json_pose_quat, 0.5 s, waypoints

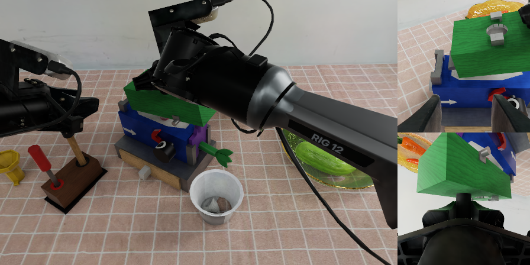R 445 62 243, 81 12 -57, -24 96 -13, 24. L 366 210 247, 75 -45 -48, -52 -86 0, 36. Camera 13 19 529, 70 1 -71, -1 -100 -3
{"right": {"position": [0.445, 0.062, 0.243], "rotation": [0.461, -0.137, 0.877, -0.004], "gripper": 0.024}, "left": {"position": [0.366, 0.210, 0.247], "rotation": [0.134, 0.829, -0.231, 0.492], "gripper": 0.036}}

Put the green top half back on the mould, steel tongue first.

{"right": {"position": [0.447, 0.066, 0.225], "rotation": [0.462, -0.140, 0.876, 0.000], "gripper": 0.000}, "left": {"position": [0.366, 0.210, 0.245], "rotation": [0.132, 0.827, -0.231, 0.495]}}
